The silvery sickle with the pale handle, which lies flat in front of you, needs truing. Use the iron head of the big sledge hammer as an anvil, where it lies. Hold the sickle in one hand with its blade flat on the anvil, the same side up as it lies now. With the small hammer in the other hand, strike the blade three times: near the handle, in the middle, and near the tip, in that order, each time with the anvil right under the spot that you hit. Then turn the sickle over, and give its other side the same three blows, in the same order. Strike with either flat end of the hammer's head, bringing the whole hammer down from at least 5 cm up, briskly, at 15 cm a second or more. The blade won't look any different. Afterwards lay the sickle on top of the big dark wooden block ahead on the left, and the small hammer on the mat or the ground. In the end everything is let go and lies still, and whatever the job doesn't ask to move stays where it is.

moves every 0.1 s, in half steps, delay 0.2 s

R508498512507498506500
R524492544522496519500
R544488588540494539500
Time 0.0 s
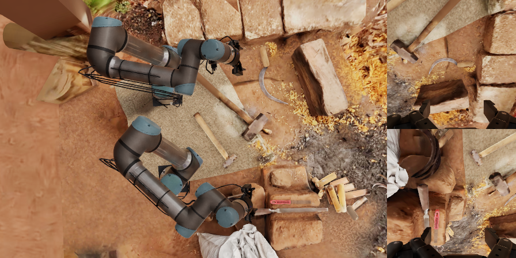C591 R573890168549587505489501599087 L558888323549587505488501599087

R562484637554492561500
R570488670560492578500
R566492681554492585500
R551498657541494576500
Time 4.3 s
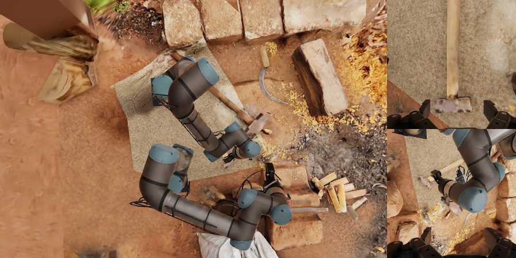C591 R585888199502592539495461592087 L555983210478597486578526556087

hold
hold
hold
hold
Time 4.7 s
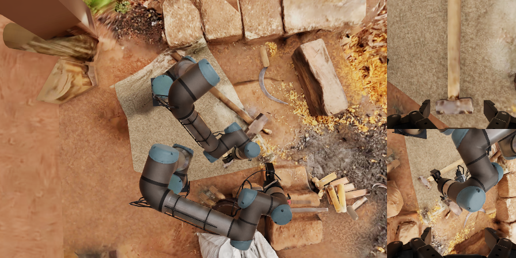C591 R585888199502592539495461592087 L554983210478597486579526556087

L495528494
L484588483
L469644475
L462656475
L468624482
L476582491
L487544495
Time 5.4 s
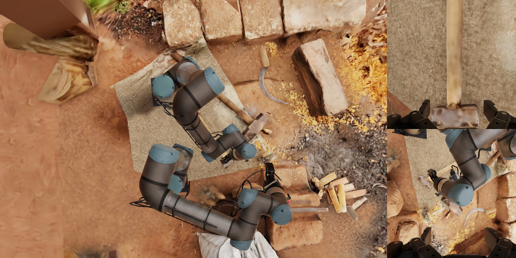C591 R585888199502592539495461592087 L551999207478597486579526556087

L493522499
L497510499
L498504501
hold
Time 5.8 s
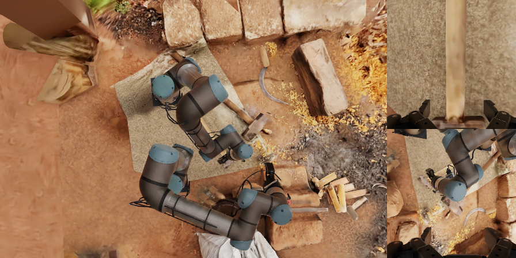C591 R585888199502592539495461592087 L549999207478597486579526556087

hold
hold
hold
L502498499498500501460
L502498499498500501460
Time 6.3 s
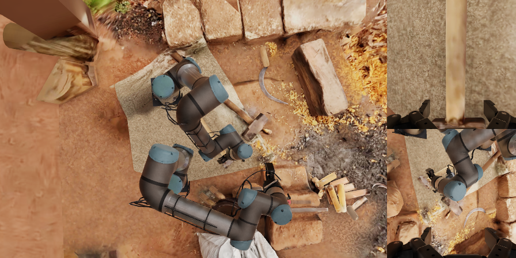C591 R585888199502592539495461592087 L549999207478597486578526556087

L502498499500500500460
hold
L502498499500502500460
L502498499500502500460
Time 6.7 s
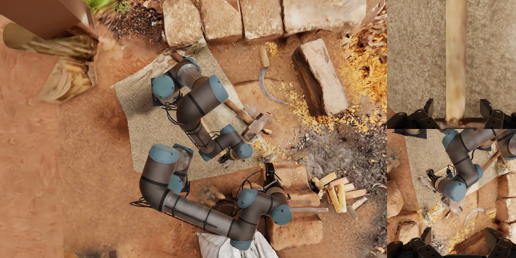C591 R585888199502592539495461592087 L549999207478596486578526556064

L502498499500502500460
L500498500500500500460
L500498500500500500460
L500498500500500500470
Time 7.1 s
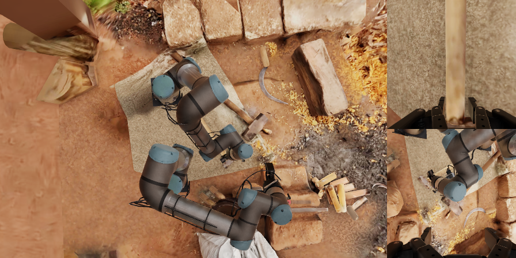C591 R585888199502592539495461592087 L549999207477596486579527556030

L500478515502498499471
L504458529502498499471
L511420554501498497471
L515388577
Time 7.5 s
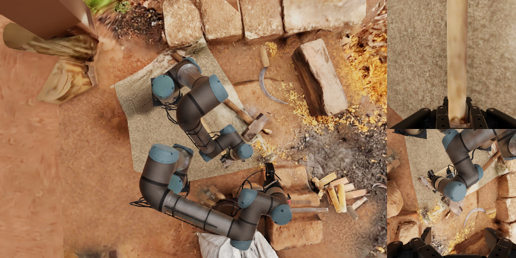C591 R585888199502592539495461592087 L549999207477596486579527556029

L520364592
L522350602
L517382582
L517392576497506499490
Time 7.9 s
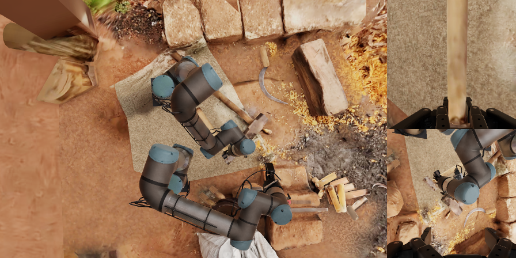C591 R585888199502592539495461592087 L552990216478597486579526556029

L516398570497514499490
L513416558494530496490
L511430548491542495490
L508442538488554492490
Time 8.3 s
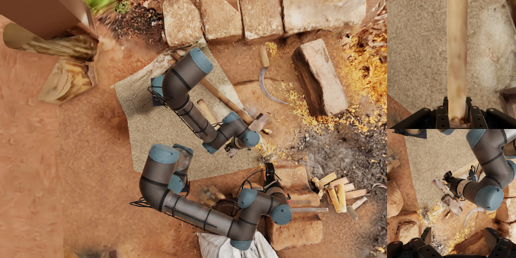C591 R585888199502592539495461592087 L554977226478597487581526553029

L508452532487560491490
L509456529487564491490
L508460527486564489490
L508460527486566489490
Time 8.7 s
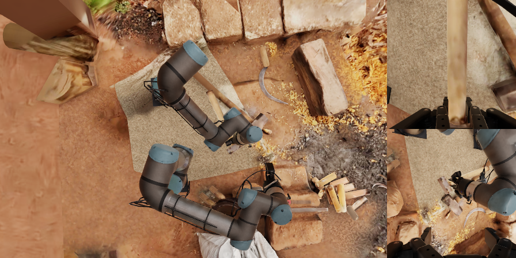C591 R585888199502592539495461592087 L555970231478597487591525532029

L508460527484566490490
L508460527483566488490
L510458526483566488490
L510458526483564486490
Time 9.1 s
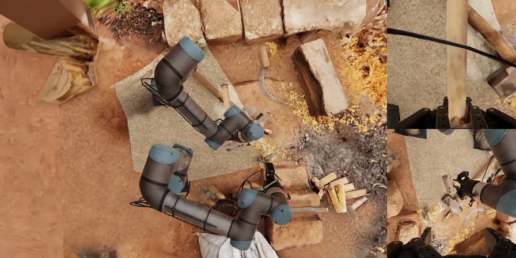C591 R585888199502592539495461592087 L556965234479597487597522505029

L510458526482564484490
L508458527481564482490
L508458527481562482490
L509458529478562481490
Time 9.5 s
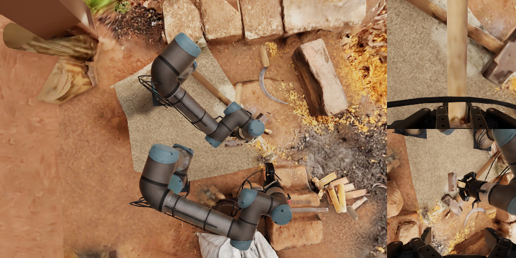C591 R585888199502592539495461592087 L557960237481597486596516477029

L507458530478562481490
L508458532475560483490
L507456530472560482490
L507456530469558481490
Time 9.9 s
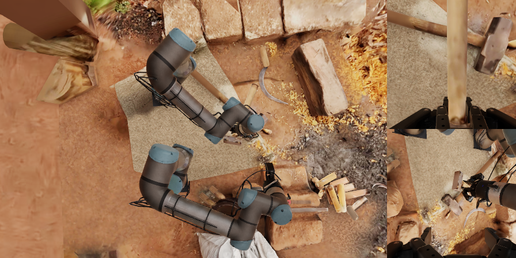C591 R585888199502592539495461592087 L558955241484597482587505451029

L507456530468558482490
L507456530465556481490
L507456530463554482490
L507454530459552483490
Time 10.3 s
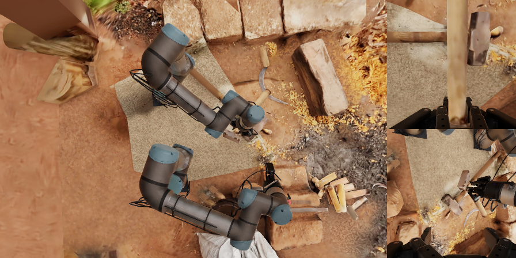C591 R585888199502592539495461592087 L559950245486595473573492432029

L509454529458552484490
L509454529454550486490
L509452529452548487490
L509450529449546490490
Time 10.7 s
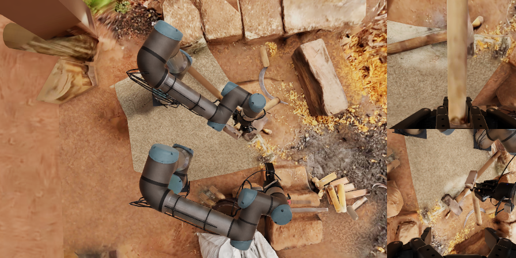C591 R585888199502592539495461592087 L560945248484591461555475420029

L509450529448544491490
L509452529446540496490
L509450529445540499490
L509450529442536502490
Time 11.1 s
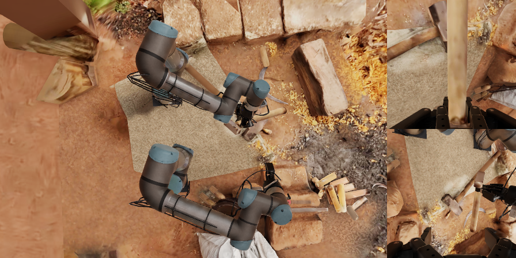C591 R585888199502592539495461592087 L561939252479582447538457418029

L509450529441534505490
L509450529441532509490
L509450529440530512490
L511450528439528516490
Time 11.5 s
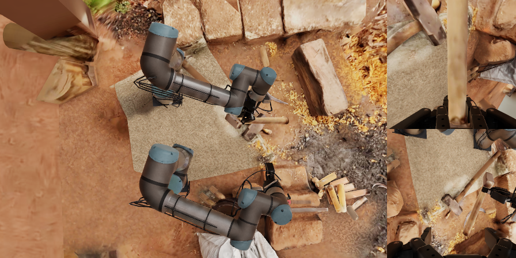C591 R585888199502592539495461592087 L561933256468567433526438426029

L511450528438526519490
L511450528440524523490
L511450528440522527490
L510462522455516522490
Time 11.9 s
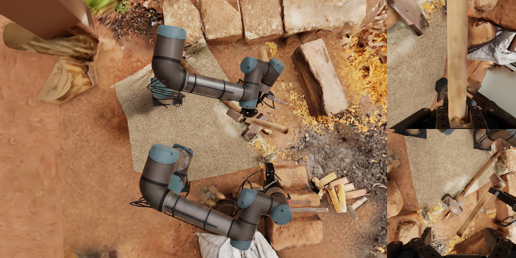C591 R585888199502592539495461592087 L562928260454546424522423440029

L507472515470510516490
L506484508483504510490
L503492503491502504490
L503496501
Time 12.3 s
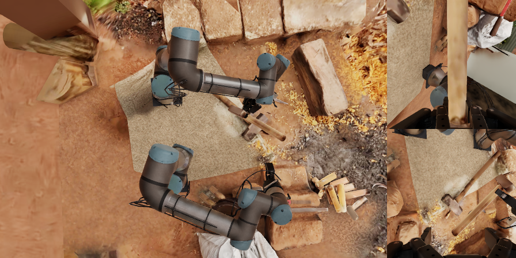C591 R585888199502592539495461592087 L563923262446528421525416452029

hold
hold
hold
hold
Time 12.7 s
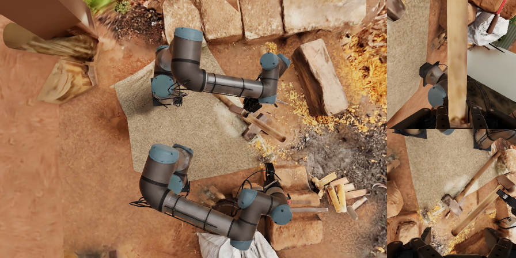C591 R585888199502592539495461592087 L563923262445526421526415454029

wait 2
R501506506502500504500
R504524524508500518500
R508548551517500543500
R512574585527500569500
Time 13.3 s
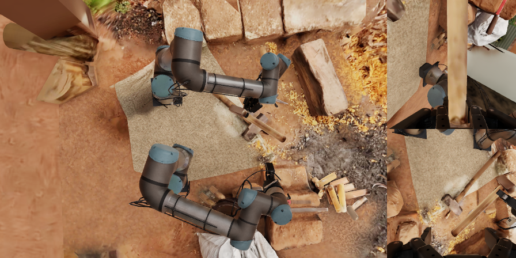C591 R585889199501592540495460592087 L563923262445526421526415454029

R513594615534500594500
R510608643536502618500
R508616663531504637500
R505616676524504649500
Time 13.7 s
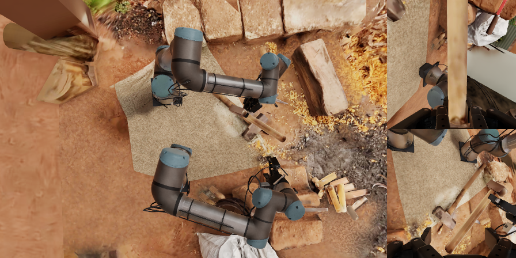C591 R586898210474582550509450586087 L563923262445526420526415454029

R504612678515502654500
R506606673505502651500
R506596660497500640500
R506582635492498618500
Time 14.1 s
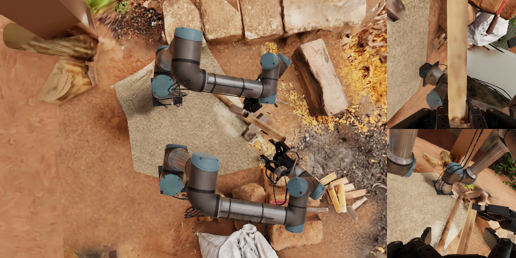C591 R587912231433547558540457581087 L563923262445527421526415454029

R507564602491498587500
R505542568493498558500
R503526540495498533500
R503514521497498517500
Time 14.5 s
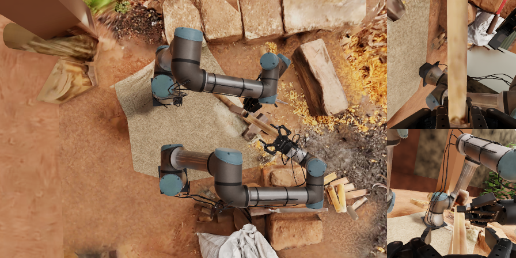C591 R587921246419513557554481582087 L563923262445526421526415454029

R502508510499498507500
R502504504
hold
hold
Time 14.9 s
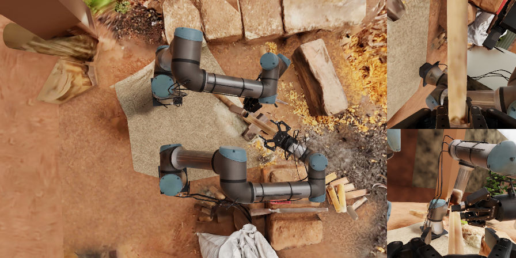C591 R587923249418508556555486582087 L563923262445526421526415454029

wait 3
R492528510
R472580530496498502500
R460606542
R465592538
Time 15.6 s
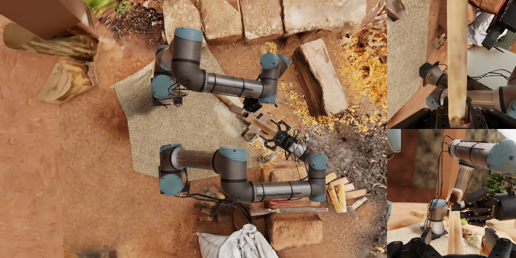C591 R587925249417508556554486583087 L563923262445526421526415454029

R473566528
R483538516
R491520509
R495510504
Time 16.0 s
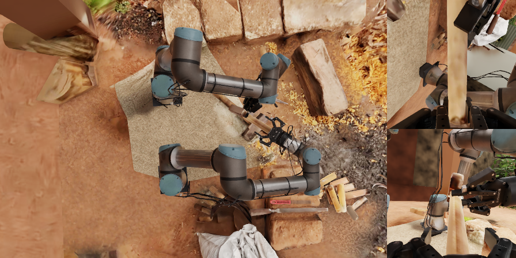C591 R583935253417508555554487583087 L563923262445526421526415454029

R499504503
hold
hold
hold
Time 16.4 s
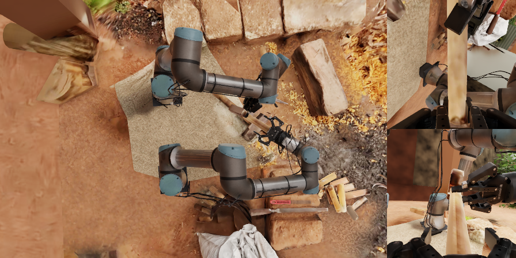C591 R583936254417508555554488583087 L563923262445526421526415454029

hold
R499498498500500500460
R499498498500500500460
R499498498500500500460
hold
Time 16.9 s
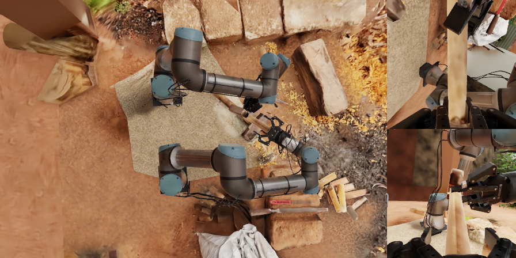C591 R583936254417508555554488583087 L563923262445526421526415454029

R499498498500500500460
R500498500500500500460
R500498500500500500460
R500498500500500500460
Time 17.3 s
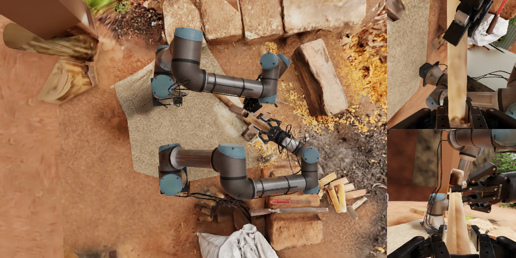C591 R583936254417508555554488583047 L563923262445526421526415454029

R500498500500500500466
R501498502500500500466
R501498502500500500466
hold
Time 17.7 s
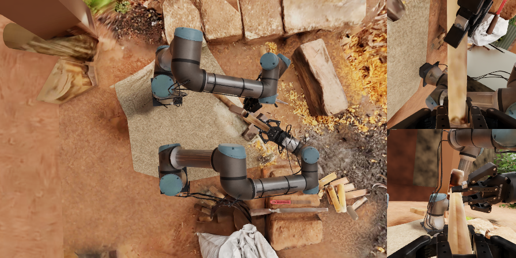C591 R583936254417508555554488583034 L563923262445526421526415454029

L500500500500500500540
L500500500500500500540
L500500500501500502540
L500500500501500502540
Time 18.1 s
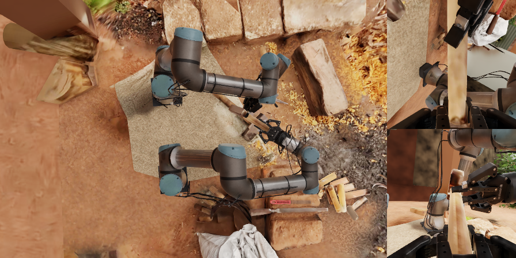C591 R583936254417508555554488583034 L563923262445526421526415454029

L500500500501500502540
L500502500500500500540
L500502500500500500526
L500502500500500500518
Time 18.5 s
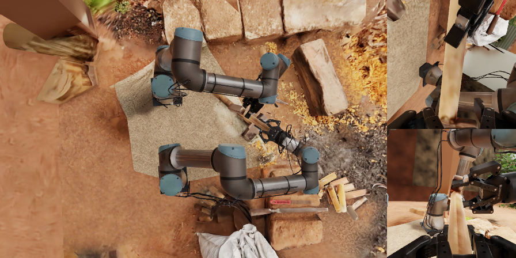C591 R583936254417508555554488583034 L563923262445526420526415454069

L500502500500500500517
L500502500500500500508
hold
hold
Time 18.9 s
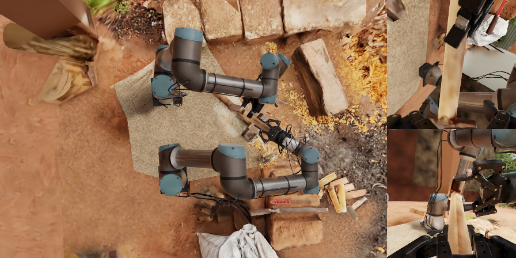C591 R583936254417508555554488583034 L563923262445526420526415454087

L500504504498500496500
L507516515497502488500
L518536531494506472500
L531558554493510455500
L546584578491516436500
L561606602492520418500
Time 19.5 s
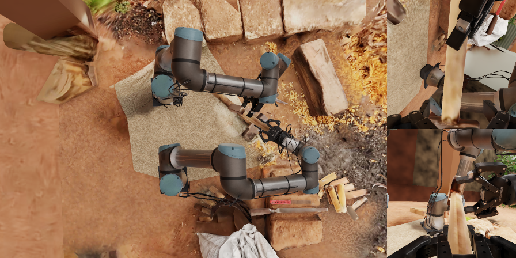C591 R583936254417508555554488583034 L565925264446529421520413455087

L576626624491526403500
L590640646495530392500
L601648665500534384500
L610652685507538380500
